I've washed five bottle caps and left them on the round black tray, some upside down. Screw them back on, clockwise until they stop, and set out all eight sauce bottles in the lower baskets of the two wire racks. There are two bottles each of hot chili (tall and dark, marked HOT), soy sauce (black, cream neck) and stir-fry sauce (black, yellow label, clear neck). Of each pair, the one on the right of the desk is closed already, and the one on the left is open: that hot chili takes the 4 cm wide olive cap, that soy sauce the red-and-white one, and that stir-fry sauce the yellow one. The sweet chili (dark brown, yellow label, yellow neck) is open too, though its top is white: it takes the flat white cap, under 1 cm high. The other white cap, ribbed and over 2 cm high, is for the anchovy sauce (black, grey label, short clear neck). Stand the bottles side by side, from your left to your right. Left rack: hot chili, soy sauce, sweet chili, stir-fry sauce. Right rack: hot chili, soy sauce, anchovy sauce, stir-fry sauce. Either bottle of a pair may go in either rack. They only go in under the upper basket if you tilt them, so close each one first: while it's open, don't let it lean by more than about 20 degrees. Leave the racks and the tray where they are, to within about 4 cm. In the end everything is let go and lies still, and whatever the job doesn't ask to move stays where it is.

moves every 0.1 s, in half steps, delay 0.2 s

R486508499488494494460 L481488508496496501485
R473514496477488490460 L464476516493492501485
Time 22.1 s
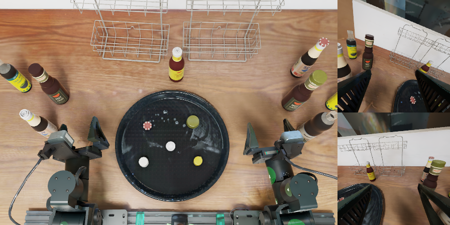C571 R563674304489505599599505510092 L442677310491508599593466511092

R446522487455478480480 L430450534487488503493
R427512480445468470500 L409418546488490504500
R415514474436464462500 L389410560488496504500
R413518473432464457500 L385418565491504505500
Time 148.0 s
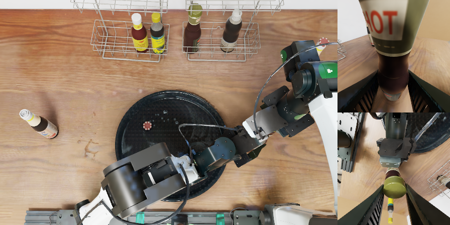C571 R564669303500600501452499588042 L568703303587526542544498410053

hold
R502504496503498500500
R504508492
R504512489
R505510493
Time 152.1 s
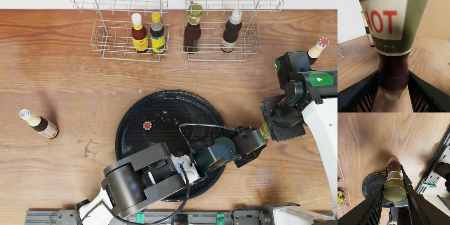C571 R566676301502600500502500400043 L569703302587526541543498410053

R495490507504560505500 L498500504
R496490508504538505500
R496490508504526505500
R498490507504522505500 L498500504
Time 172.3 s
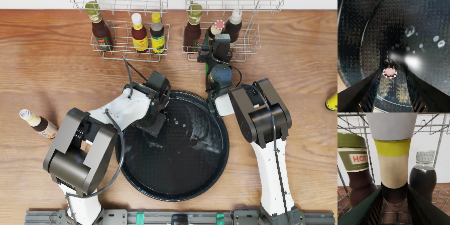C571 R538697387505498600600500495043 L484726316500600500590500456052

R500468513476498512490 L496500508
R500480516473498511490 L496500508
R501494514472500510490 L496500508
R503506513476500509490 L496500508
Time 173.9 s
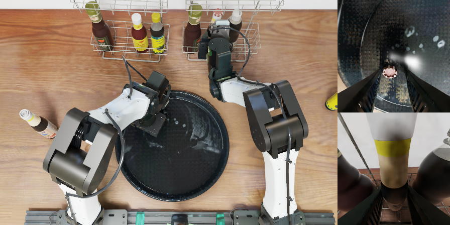C571 R538699391503529596600503496043 L484726316500600500590500456052

L496500508
L496500508
R500502500500500500514 L496500508503498500473
R500502500500500500511 L496500508503498500473
R502502499500500500510 L495500504501498502487
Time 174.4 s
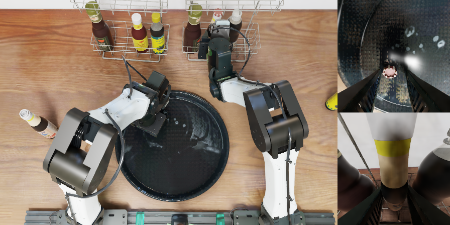C571 R538699391503529596600504496043 L484726317500600501590500456038

R502524496
R502544468490500498500
R501544445490500498500
R499544410489500496500 L497474500
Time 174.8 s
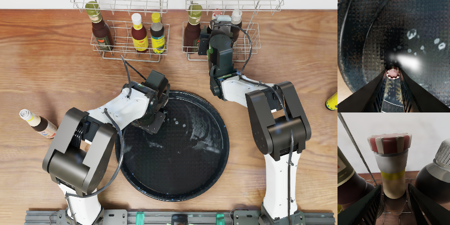C571 R538693392502524597600505496054 L484726317501600501590500456028

R494538391489500496500 L499448498
R489528382496488485500 L505422503510504487500
R481524381503474475500 L519396520526508471500
R474518376513452453500 L531388519541520446500
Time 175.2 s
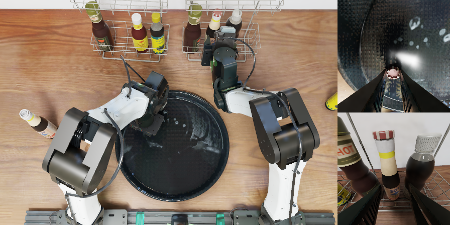C571 R539693379501522598600506497054 L482725314498600497590500456028

R464516370521432434500 L538402500547532428500
R452514364530418419500 L545416476550542416500
R446510361535410413500 L555416463551550410500
R444508358541408410500 L563410454552558406500
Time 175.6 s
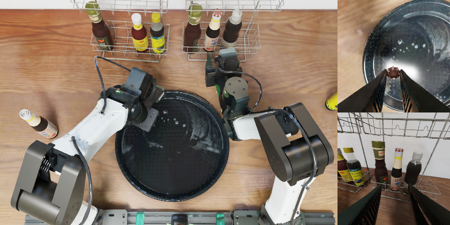C571 R536684358475502597594478525054 L486708320536589527582484444028

R436502351547404413500 L569406449554562405500
R432500347557404418500 L569402439554568405500
R431502342565402424500 L564398430554572407500
R434508340568402432500 L555398422550578416500
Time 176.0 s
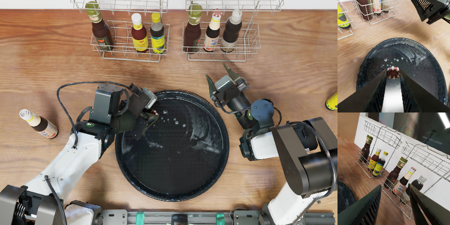C571 R531677339437493577561435544054 L494694319578548540554478419028

R437512337572402436500 L547408415542584428500
R444516345574404445500 L540442419524578450500
R448520357576406454500 L534466428508570468500
R451528385565418465500 L537486444493548485500
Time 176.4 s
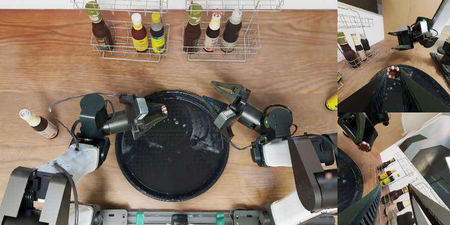C571 R524672321410492544523408531054 L501679313598505520520501402028

R453522414558430476500 L544498462481532495500
R452520444537454485500 L535490477486520499500
R447520460521470494500 L522486490496512498500
R461518475510484497500 L512486496499508498500
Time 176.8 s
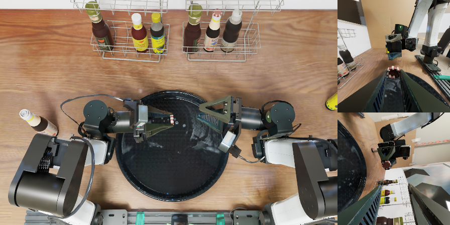C571 R518673309400499509502400507054 L506679307600499503503498400028

R477520488502492499500 L510486497502506499500
R488524492496496498500 L510486497502506499500
R489526493493498498500 L510486497502506499500
R489528493492498496500 L507488497502506499500
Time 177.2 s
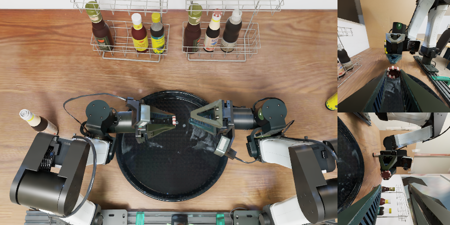C571 R515672307400498503502400498054 L506678307600499502502497400028

R491526495490498498500 L506492498
R495522497493498498500 L503494497
R496520498493500498500 L502496499
R499514498
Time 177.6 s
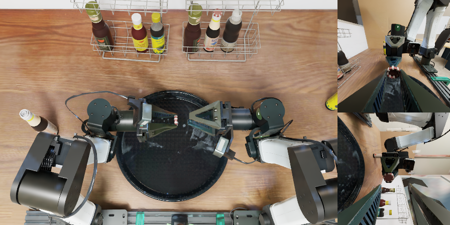C571 R513674306400499502501400500054 L507677306600499500500497400028

R499510498
R500506500
R502506499
R502506499
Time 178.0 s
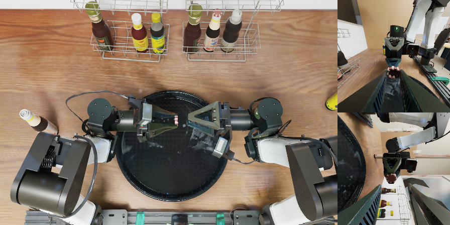C571 R513675306400500501500400501054 L507677306600499499499497400028

R500504497
R502504499
hold
hold
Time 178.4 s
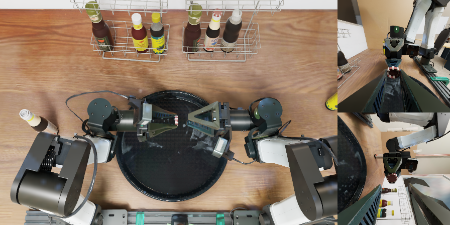C571 R513675306400500502500400502054 L507677306600499499499497400028

hold
R486508499
R470516498497500500500
R464516501
R467508504
R474492506504504502500
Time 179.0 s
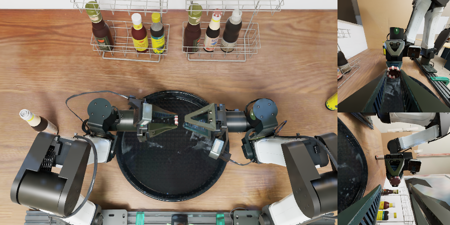C571 R510678305400501500499400505054 L507677306600499499499497400028

R478482508508504504500
R486482509508502504500
R492484509507502502500
R495486509507502502500
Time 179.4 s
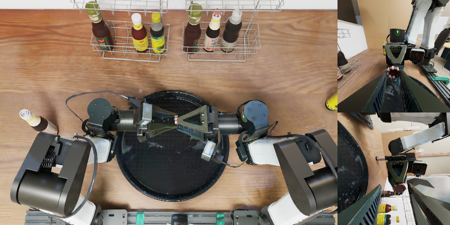C571 R506678305400500501500400505054 L507677306600499499499497400028

R496486508507500502500
R495484507507500502500
R495484507507500502500
R497484505507500502500
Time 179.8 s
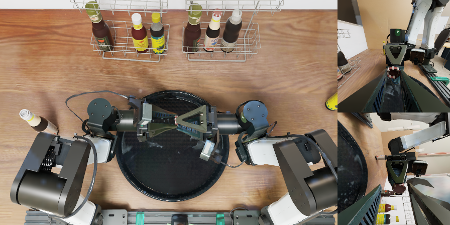C571 R506678305400501502500400505054 L507677306600499499499497400028

R498486507507500502500
R500490503
R500492503
R500494500
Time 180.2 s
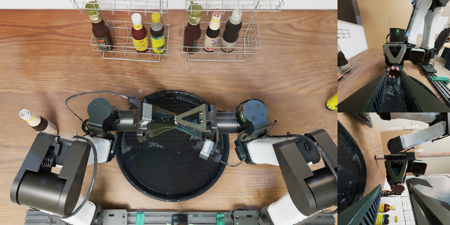C571 R506677306400500502500400503054 L507677306600499499499497400028

R500496500
hold
hold
hold
hold
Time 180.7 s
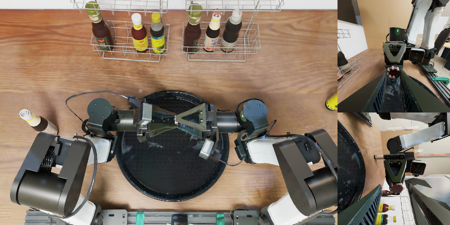C571 R505677306400500502500400502054 L507677306600499499499497400028

R500498500500500500471
R500498500500500500471
R500498500500500500486
R502504499
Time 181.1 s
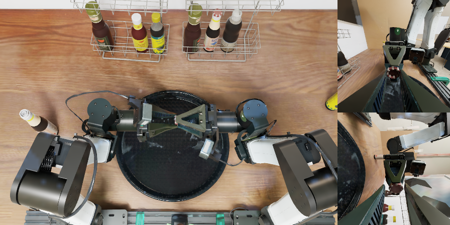C571 R505676306400499502501400501028 L507677306600498499499497400028

R500504500
R502504499
L500502500500500500512
L500502500500500500512
L500502500498500501507
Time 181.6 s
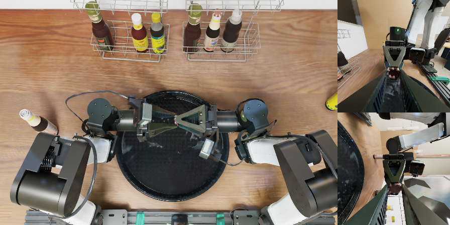C571 R505676306400499502501400501028 L507677306600498499499498400035

hold
R522502498 L477502500
R543504499496502498500 L456500500503498500500
R567504500480518491500 L433504506494476502537
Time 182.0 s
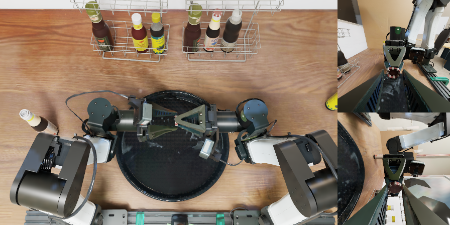C571 R506676306400499502501400501028 L507677306600499499499497400039

R584506499462532485500 L421512505484454503537
R595494500460550473500 L414522511477426506518
R603492509463562463500 L409530528474404509500
R612484520473566447500 L399534544477388513500
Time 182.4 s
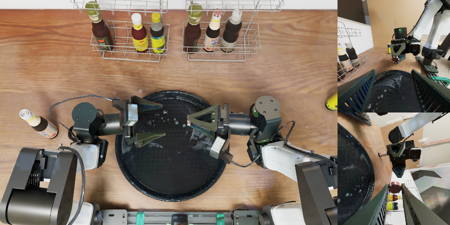C571 R518678306402513516493406534028 L496677307598501518518490402075

R620474537480564434500 L389536554480378516500
R634470541478556422500 L375544558477372516500
R646474536472550415500 L362548555475368517500
R656478530464542411500 L352554543473366514500
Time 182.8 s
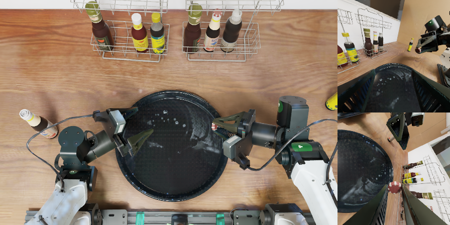C571 R535676304421550535484428567028 L482680312574513566567482428075

R664484524454538409500 L342556531474362513500
R667488519451534411500 L330558512479358512500
R669488512448530414500 L317564494480354511500
R654490506454524424500 L310562472487352513500
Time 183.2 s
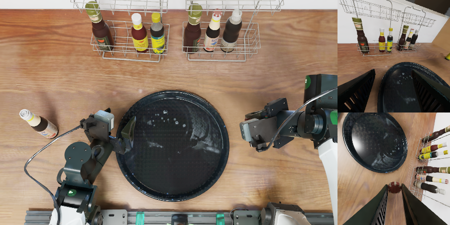C571 R559670305463590524475466591028 L462687318516528595598484488075

R640490505461516436500 L306566451491352515500
R608494503472510453500 L313562438497354518500
R582494503479506465500 L322548430506358523500
R549498504488502479500 L348526443515380524500
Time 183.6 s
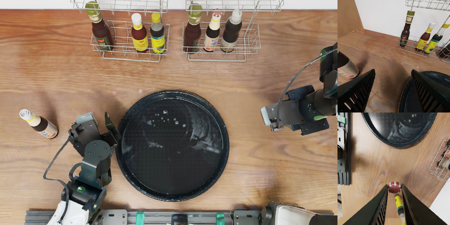C571 R576668305491599506478492597028 L439696316459535584588493546075

R531500506496500488500 L370502464523402522500
R519502505498500494500 L400492481521436516500
R514502504 L426500491510464512500
R511502504 L456504490498482510500
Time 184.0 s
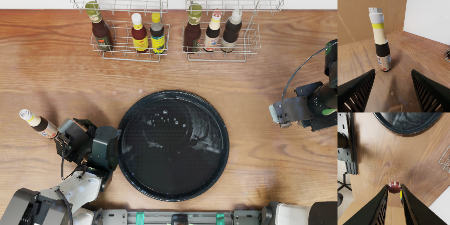C571 R580668305499600502478498598028 L418701311419525553554494584075

R509502505 L475516482482492510500
R507502505 L488514482485496507500
R504502505 L489514483487496506500
R501502502 L489514483488496504500
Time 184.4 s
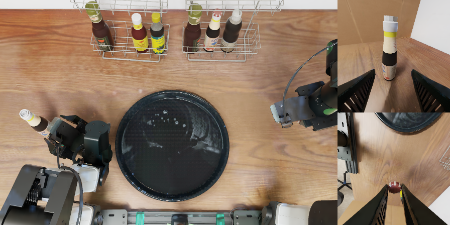C571 R581668306500600502478498598028 L414700312416522550549492587075

L489514483491496505500
L493512485493496503500
L494510487493496503500
L495504491
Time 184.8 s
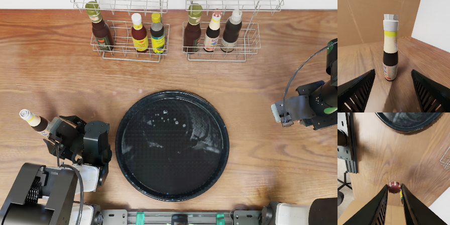C571 R581668306500600501478499598028 L413702311415522548549496587076

L497500493
L498502494
L497502497
hold
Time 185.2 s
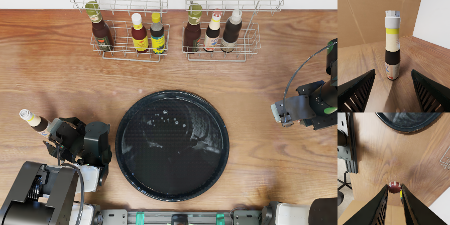C571 R581668306500600501478499598028 L412702310414522547547498588076

hold
hold
hold
L481498518504502499500
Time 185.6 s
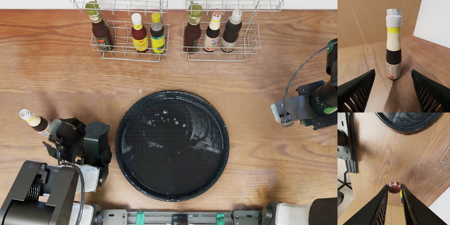C571 R581668306500600501478499598028 L412701310414521546546496588076

L458496534
L449512539493504501484
L454518545488510502485
L468518544488514502492
L479520535487516500500
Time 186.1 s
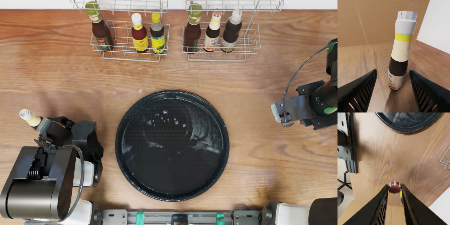C571 R581668306500600501478499598028 L402702313411519542542493591061

L493514526489514499500
L499506524494512499500
L503500523499510498500
L505498522500508500500
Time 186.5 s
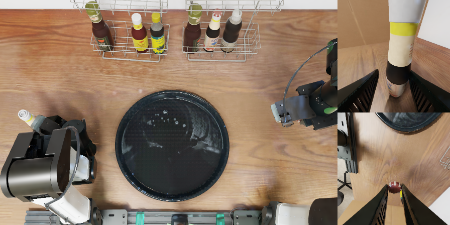C571 R581668306500600501478499598028 L399705314413522544544498590061

L505496522502508499500
L506498521502508499500
L504498517502506499500
L503498510
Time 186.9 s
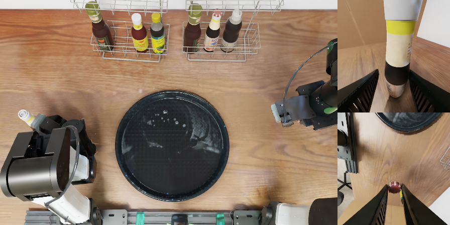C571 R581668306500600501478499598028 L400705315414522545546497589061

L502500506
hold
hold
hold
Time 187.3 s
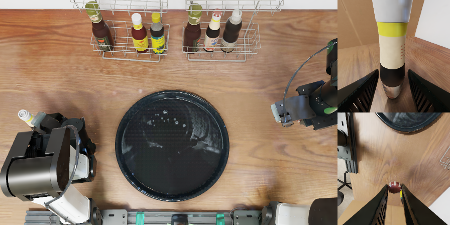C571 R581668306500600501478499598028 L400704317414522547547497588061

L500498500500500500460
L500498500500500500460
L500498500500500500460
L501498502500500500460
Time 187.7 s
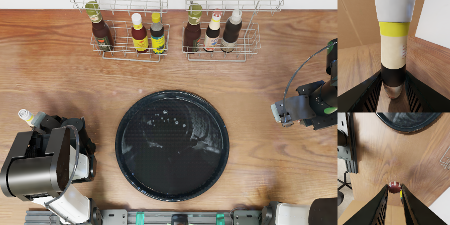C571 R581668306500600501478499598028 L400705316414522547547497588043

L501476502500500500460
L500454500
L500420497
L500388503515498503490
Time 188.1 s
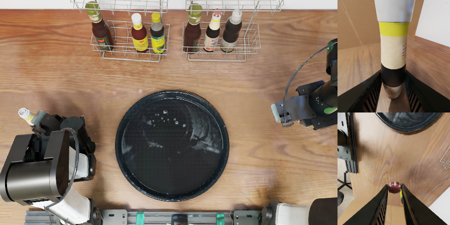C571 R581668306500600501478499598028 L400704316415526546548502588043

L496380511525496505490
L494390518528496506490
L493428513519494505490
L493452508514494504490
